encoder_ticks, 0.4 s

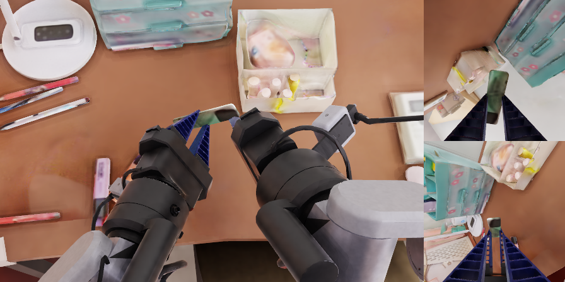R joints -44 -44 56 -137 -8 85 55, 399 -50 203, 74 18 -64, -56 -37 -74, 25. L joints -12 24 -40 -115 -14 41 -83, 438 1 148, 82 -38 -43, 57 51 64, 23. Camera 141 16 873, 34 -4 -94, -11 -99 0
1548,1548,2683,491,1956,3017,2676,25,1907,2321,1588,745,1883,2509,1104,23

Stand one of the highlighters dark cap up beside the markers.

1528,1578,2691,597,1942,2949,2653,34,1907,2321,1588,745,1884,2510,1104,12
